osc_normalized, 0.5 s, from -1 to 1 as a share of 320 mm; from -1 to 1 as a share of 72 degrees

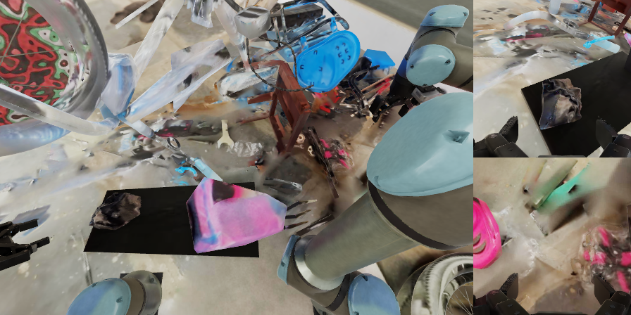R 523 -540 197, -15 -15 -98, -14 98 -13, 88. L 181 543 146, 53 -55 -64, -56 -80 22, 88. Camera 80 -11 759, 47 -1 -88, -2 -100 0

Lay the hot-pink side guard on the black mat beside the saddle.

[0.067, -0.555, -0.173, 0.030, -0.145, -0.357, -1.00, 0.000, 0.000, 0.000, 0.000, 0.000, 0.000, -1.00]
